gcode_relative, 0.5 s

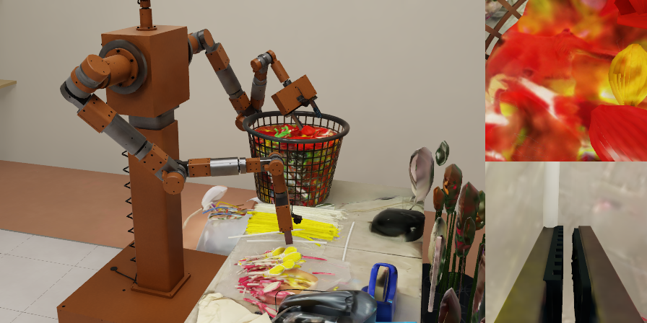R 511 -40 35, 17 6 -98, 31 -95 0, 4. L 469 388 327, 57 -2 -82, -52 -78 -35, 88. Camera 939 -1680 927, -32 88 -34, 94 34 0

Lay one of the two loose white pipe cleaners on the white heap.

T1 G91 G1 X1.8 Y4.6 Z25.1 A1.7 B0.3 C-0.9 S0.0
